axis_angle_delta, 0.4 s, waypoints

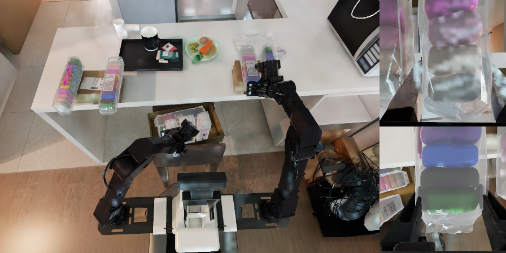R 469 -277 140, 64 -2 -77, -3 -100 0, 59. L 370 95 -15, 76 17 -62, -22 98 0, 57. Camera -88 37 844, 47 -3 -88, -3 -100 1

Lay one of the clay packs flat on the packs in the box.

right position: 0.1 0.0 1.1; rotation: -0.04 -1.00 -0.02 1.9; gripper: 1.8
left position: 0.0 0.0 0.0; gripper: 5.7
